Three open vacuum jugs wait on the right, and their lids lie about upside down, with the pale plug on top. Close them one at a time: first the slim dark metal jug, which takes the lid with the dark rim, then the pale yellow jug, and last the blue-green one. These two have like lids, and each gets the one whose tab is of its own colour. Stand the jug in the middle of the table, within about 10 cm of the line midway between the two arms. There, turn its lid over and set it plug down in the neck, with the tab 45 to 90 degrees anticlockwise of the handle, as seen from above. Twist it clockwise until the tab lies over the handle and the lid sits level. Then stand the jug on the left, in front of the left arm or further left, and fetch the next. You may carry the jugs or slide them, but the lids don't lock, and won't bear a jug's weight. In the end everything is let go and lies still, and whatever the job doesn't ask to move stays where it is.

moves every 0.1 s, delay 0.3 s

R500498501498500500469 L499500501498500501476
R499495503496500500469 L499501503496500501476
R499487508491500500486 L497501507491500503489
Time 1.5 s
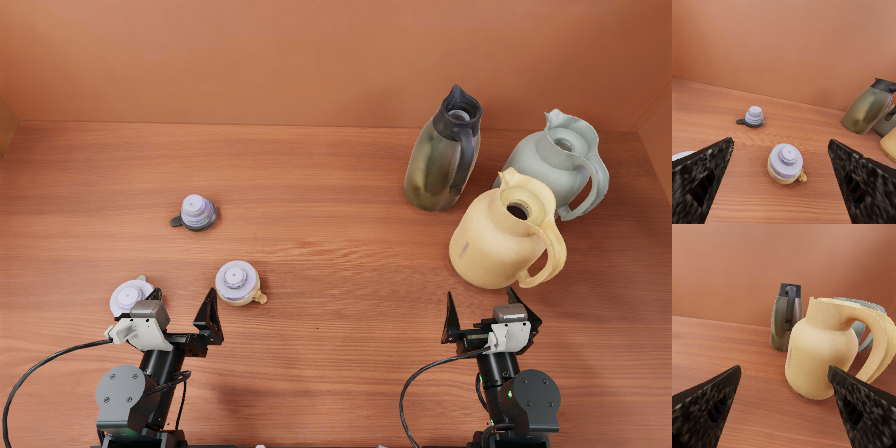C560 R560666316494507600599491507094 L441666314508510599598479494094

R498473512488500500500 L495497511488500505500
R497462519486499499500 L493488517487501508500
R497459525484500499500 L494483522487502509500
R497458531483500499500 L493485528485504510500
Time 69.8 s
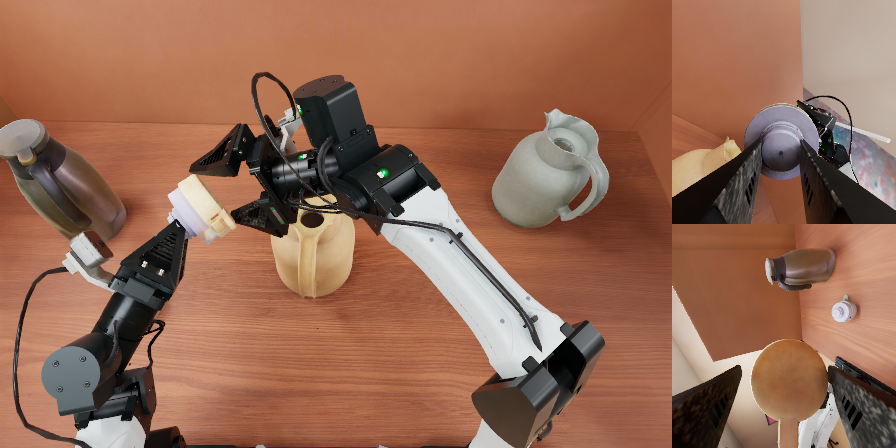C560 R460617327406535500535593485093 L452620319546461580522418447034

R503506498497502498500
R503506498497502498500
R503506498497502498500
R502505499497502498500
R502503499
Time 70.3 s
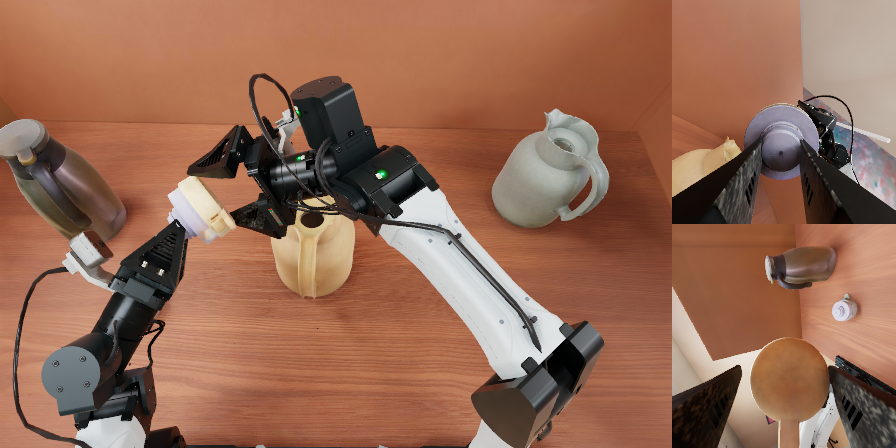C560 R460617327407536500535592485093 L452620319546461580522418447034

R501501499
hold
hold
hold
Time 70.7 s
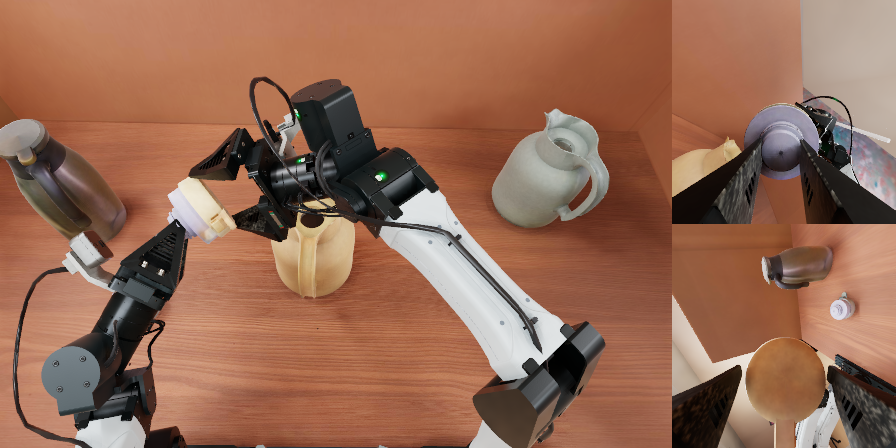C560 R460618327407537500536592482093 L452620319546461580522418447034

hold
hold
R500500500500500500461
R500500500500500501461
R500500500500500500477
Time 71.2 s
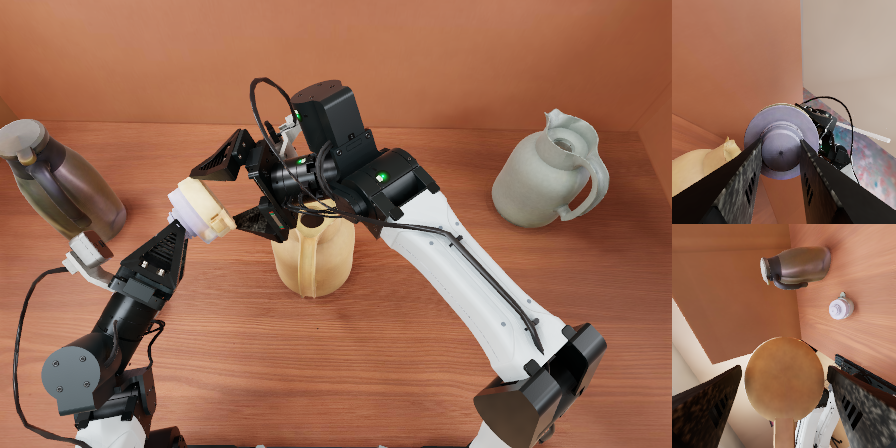C560 R461618327407537501536591482093 L452620319546461580522418447034

R500500500500499500477
R500500500500499500477
hold
hold
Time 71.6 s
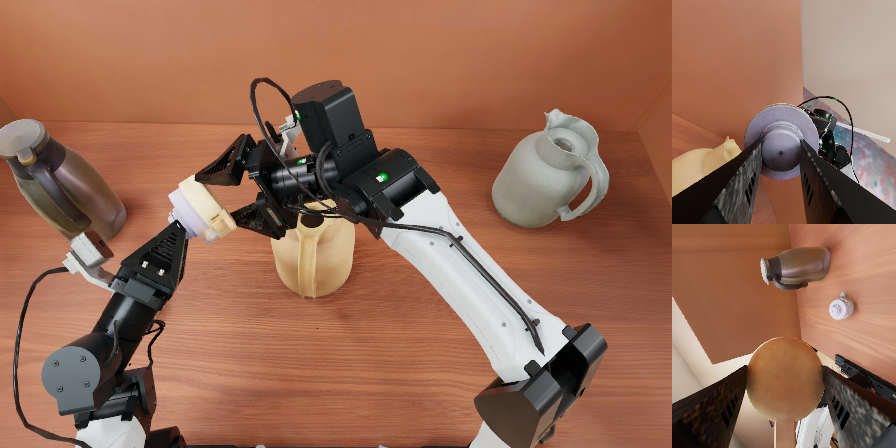C560 R461618327407537501536591482077 L452620319547461580522418447034

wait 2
L499500500500500500531
L499500499500500500531
R500498501 L496503493501500501521
R500496503 L493507487
R508494508507499500490 L496518487499502508500
R515493513512499497490 L502525489497504515500
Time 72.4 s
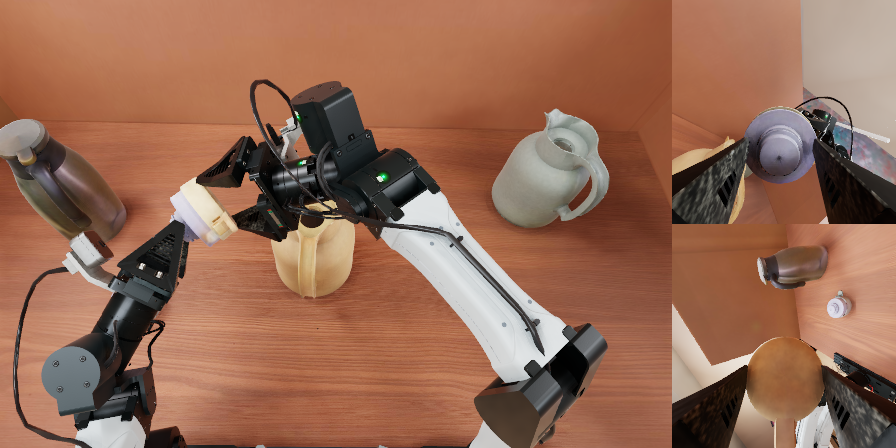C560 R461619326408538500538591481077 L451620319546461580522418447064

R526495522525498491490 L514533501497506529500
R532497530536497486490 L523539513498508541500
R533504534547493479490 L530539520504510551500
R532511536553491473490 L533528522512513557500
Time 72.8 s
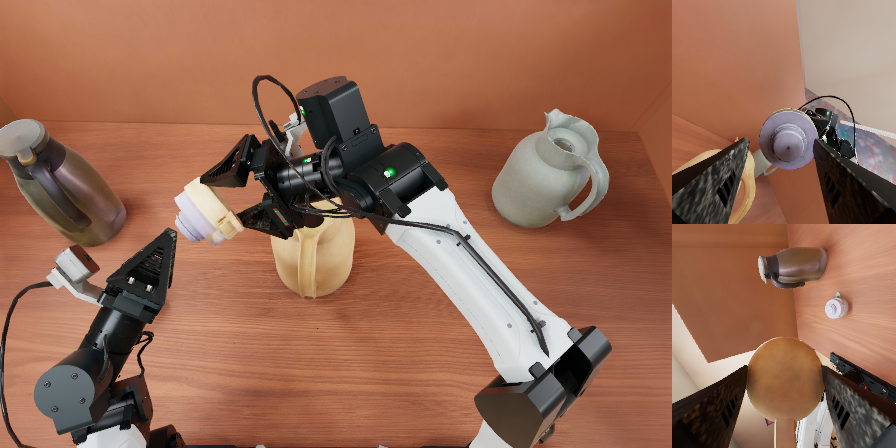C560 R465617327409542501542590488077 L448625317547466582532420449064

R532517537554487468490 L534523521520517560500
R534521538553485464490 L532521521525520561500
R535521540551482462490 L528519520527522557500
R537521540548481460490 L524517519527523553500
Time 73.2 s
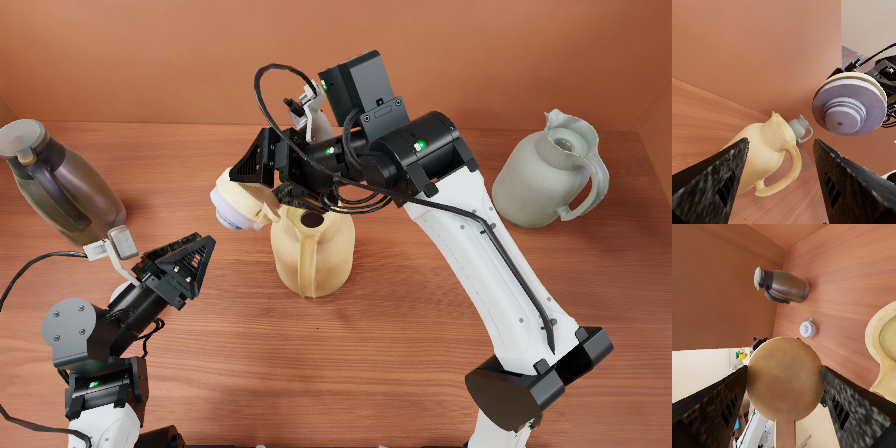C560 R475618332420559513560574529077 L456642326563501578561437452064

R533522536540483464490 L517507515526520542500
R530525531532486468490 L512502513523516532500
R523532523521492477490 L507496508517510520500
R518536516513497484490 L504494505511507511500
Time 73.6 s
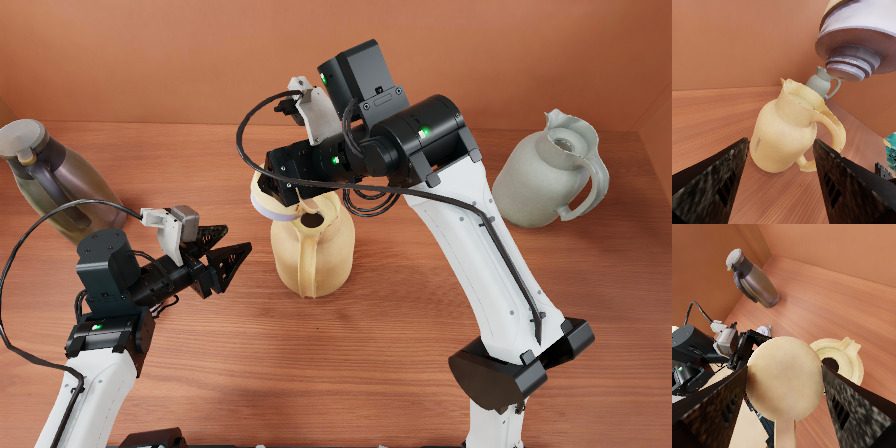C560 R484623340439573530568528568077 L464653332572528564570477432064

R515529507507500491490 L503492503507504505500
R513522502505501495490 L504492502504504502500
R511513501504502498490 L504492502503503500500
R510509501503503498490 L504492502502503500500
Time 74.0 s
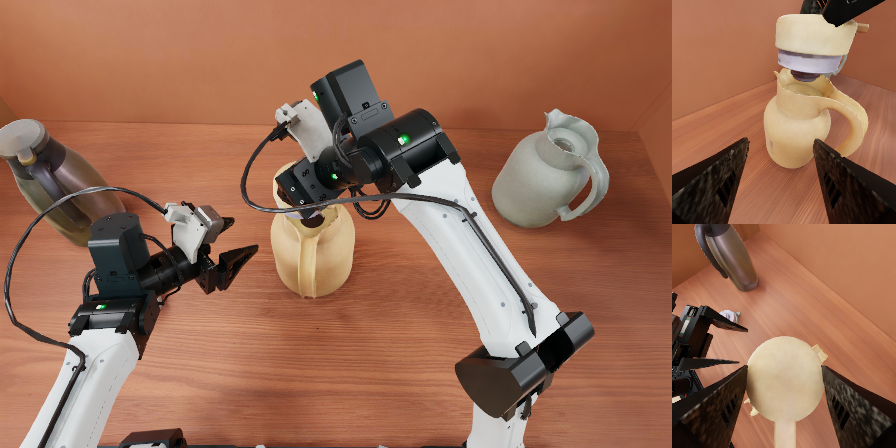C560 R487636345450579536564506577077 L465654334571532563567498426064

R509502502503503499490 L504494501501503499500
R509498502503503499490 L504495500
R509497502503503499490 L503498498
R508497502503503499490 L503499498
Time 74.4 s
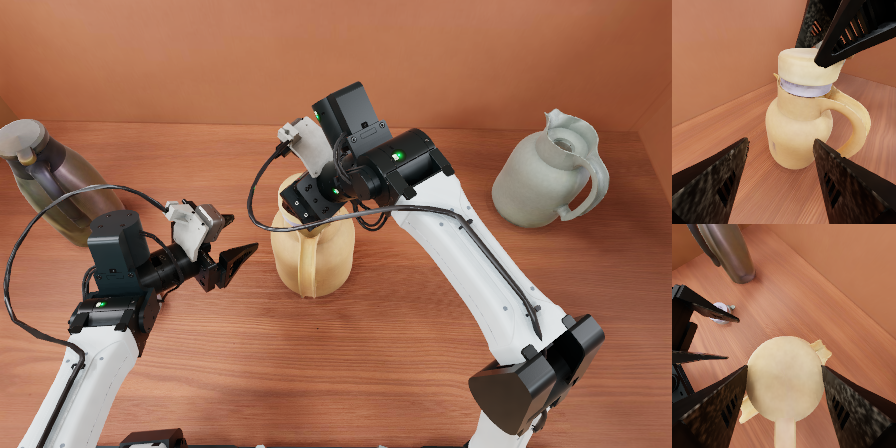C560 R488641345451579536563504577077 L465653334571532563566500425064

R508496503503503499490 L502499499
R508497503503503499490
R507497502502503500490
R505498502
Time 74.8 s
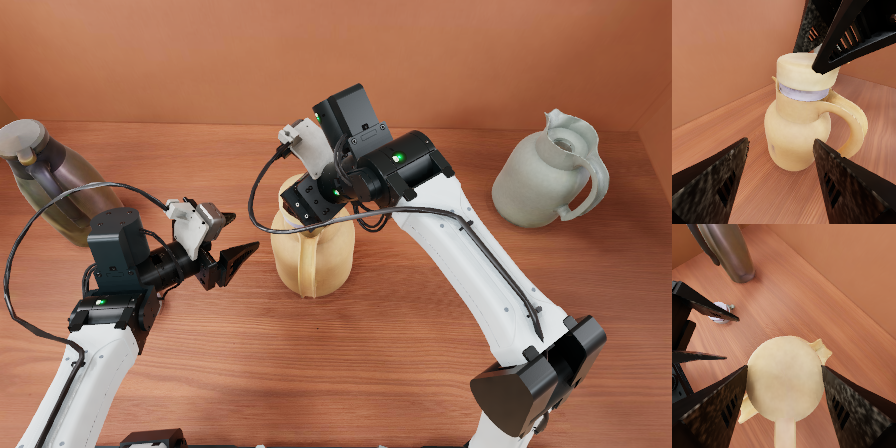C560 R488641345451579537563503577077 L465653334572531562565500424064

R503499502
R501500502
hold
hold
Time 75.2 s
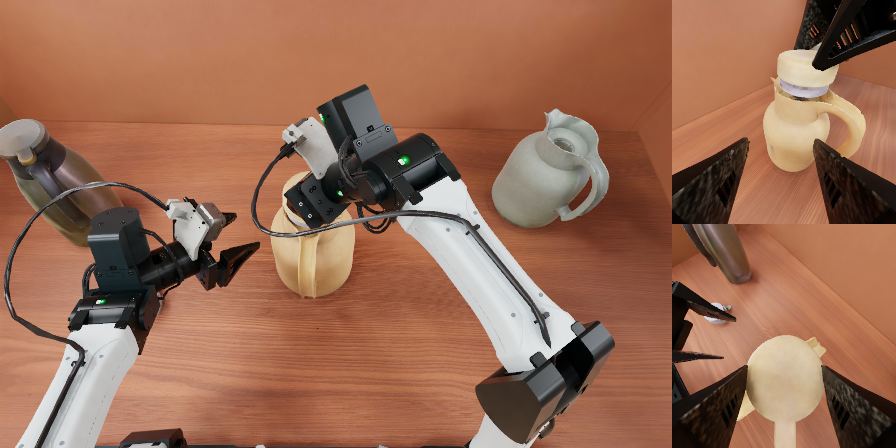C560 R490640345452578539564501576077 L466652334573531561565500424064

hold
R500501501
R500502501
R499505501
R499508501
R499510501
R499509501
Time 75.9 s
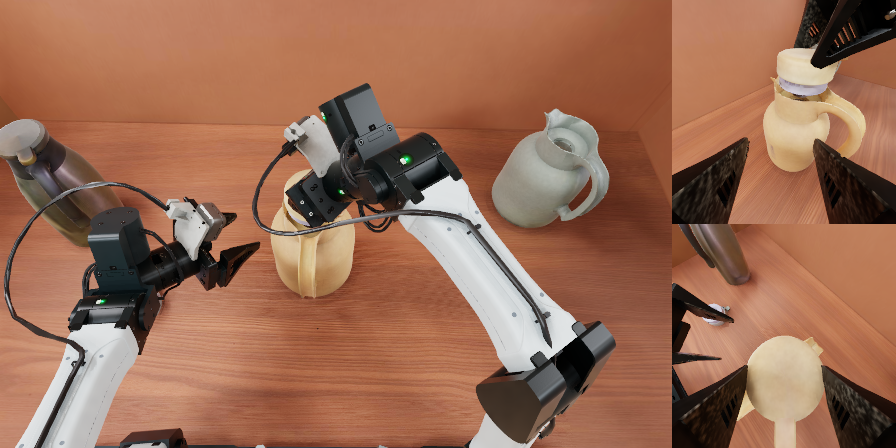C560 R490640346452578540565501576077 L466652334573531561565500424064

R500507500
R500507500
R500507500
R500506499
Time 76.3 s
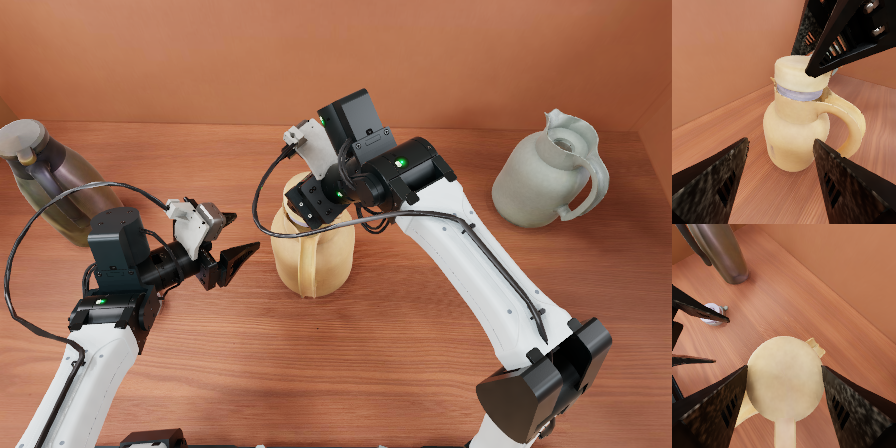C560 R490643347452578540565501576077 L466652334573531561565500424064

R500506499
R500505499
R500504498
R500504498
